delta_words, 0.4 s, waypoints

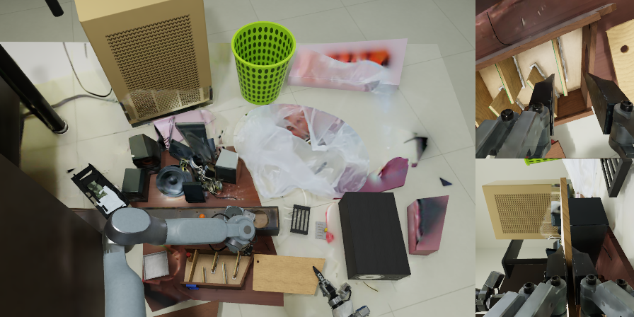R 286 1420 273, -49 -3 87, 0 100 4, 5. L -10 1345 321, 0 100 0, 92 0 -40, 28. Camera 1528, -1 88 48, 100 2 0

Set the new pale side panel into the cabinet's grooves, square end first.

R left 14 down 23 away 7 tipnear 1 ccw 1 close 5 L open 1
